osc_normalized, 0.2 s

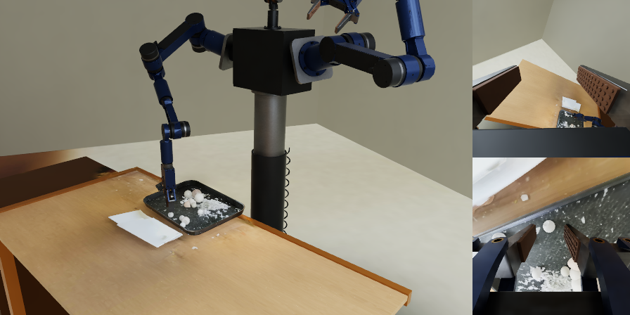R 408 -132 56, 0 1 -100, -34 -94 -1, 42. L 329 530 803, 79 1 -61, 31 -87 39, 75. Base. Camera 1233 1225 846, -62 -71 -34, -75 66 0

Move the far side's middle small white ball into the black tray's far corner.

[0.002, 0.000, -0.035, 0.000, 0.000, 0.000, -0.12, 0.000, 0.000, 0.001, 0.000, 0.000, 0.000, -0.99, 0.000, 0.000, 0.000]
